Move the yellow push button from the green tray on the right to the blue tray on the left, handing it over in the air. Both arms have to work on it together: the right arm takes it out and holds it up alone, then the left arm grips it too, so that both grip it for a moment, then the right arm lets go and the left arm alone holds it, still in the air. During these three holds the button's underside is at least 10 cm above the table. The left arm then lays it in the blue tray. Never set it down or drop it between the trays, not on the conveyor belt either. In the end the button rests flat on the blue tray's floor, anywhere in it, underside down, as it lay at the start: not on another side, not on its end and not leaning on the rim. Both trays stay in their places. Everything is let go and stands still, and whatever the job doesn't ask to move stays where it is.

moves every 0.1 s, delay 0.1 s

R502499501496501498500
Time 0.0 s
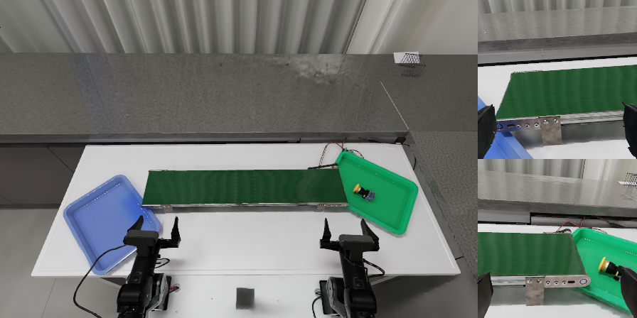C555 R576686322510515598599489491100 L434688325504519598600503495100

R504498502492501495500
R507496505486501492494
R510488507484502489494
R512483510483501487493
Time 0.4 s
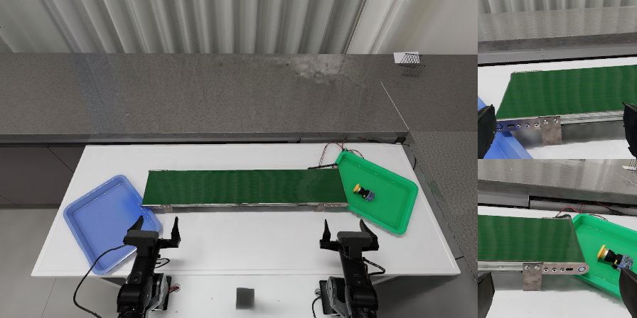C555 R577689322511527596598484493096 L434688325504519598600503495100

R513483512482501486500
R514485515481500486495
R515487516480499487500
R516488518480498487495
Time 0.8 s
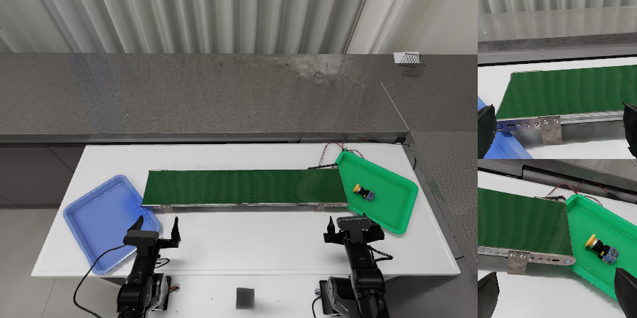C555 R580687325516547587596471498089 L434688325504519598600503495100

R516490519480496488500
R516492521480495490495
R516493522480495491500
R517495524480494492495
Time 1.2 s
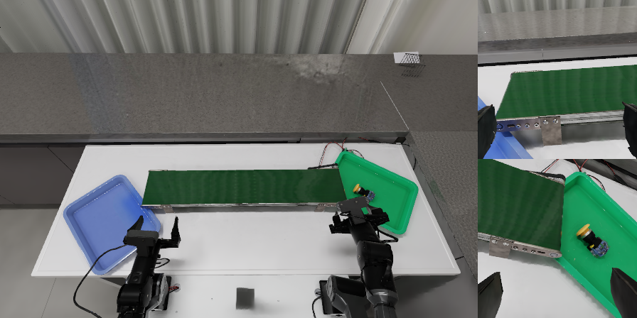C555 R585687331519565574591460512083 L434688325504519598600503495100

R518496524479494492500
R520499524479492492494
R520501524479492494500
R523503524480490494495
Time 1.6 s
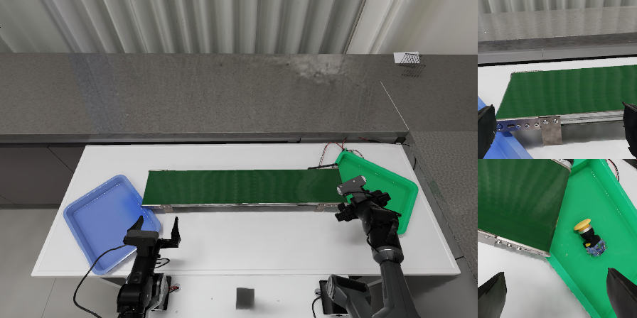C555 R590688339518580557586459529077 L434688325504519598600503495100

R523505523479490495500
R523506522480489497495
R523507521480489498500
R524509519480487499495
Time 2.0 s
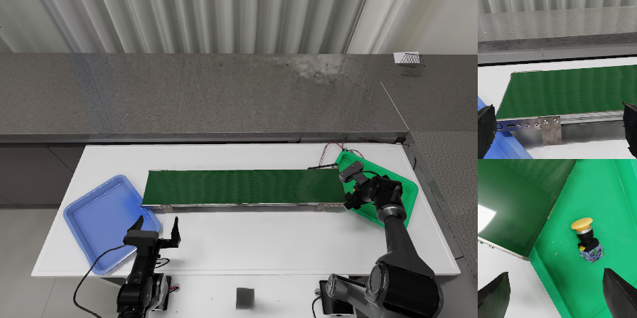C555 R599694349516592536578466552070 L434688325504519598600503495100

R525510518480486501500
R523509514482487502495
R520506509485488502500
R516502505488490502500
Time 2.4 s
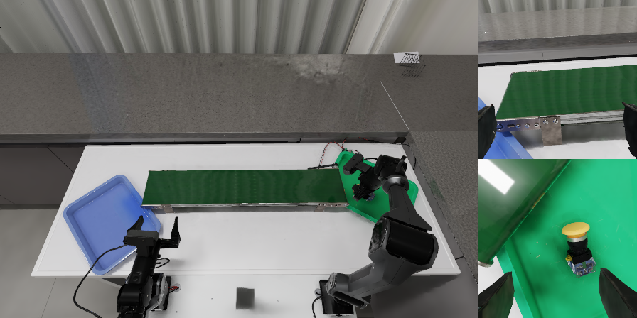C555 R607702357510598519569479569064 L434688325504519598600503495100

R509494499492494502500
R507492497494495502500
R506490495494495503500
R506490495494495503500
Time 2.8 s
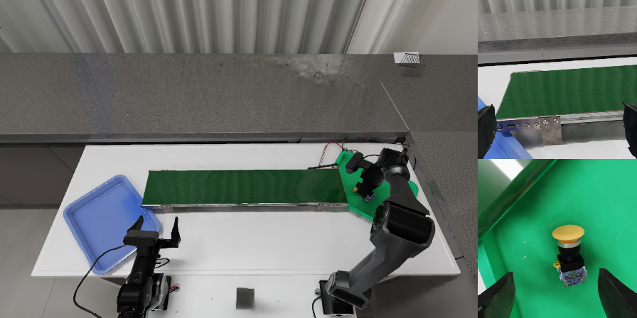C555 R610706360508599514565484574064 L434688325504519598600503495100

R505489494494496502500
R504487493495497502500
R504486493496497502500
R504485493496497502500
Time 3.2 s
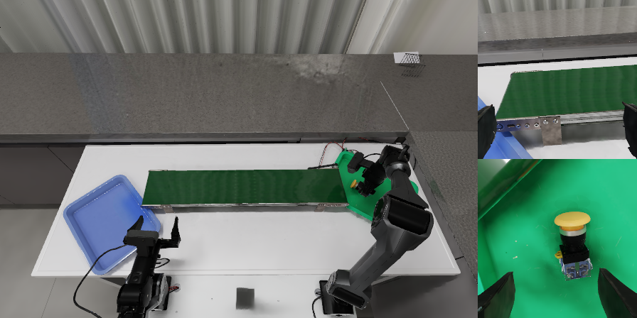C555 R613709362505599510561489578064 L434688325504519598600503495100

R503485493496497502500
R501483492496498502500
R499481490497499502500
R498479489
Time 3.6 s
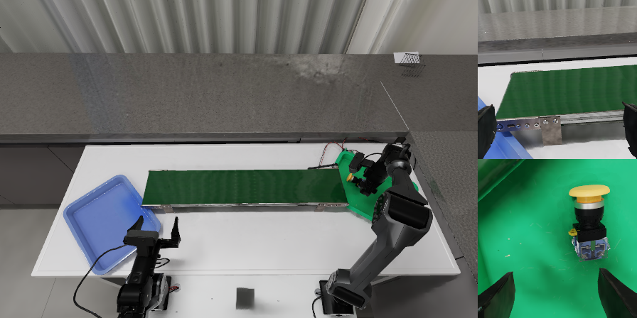C555 R615710363504600508559491580064 L434688325504519598600503495100

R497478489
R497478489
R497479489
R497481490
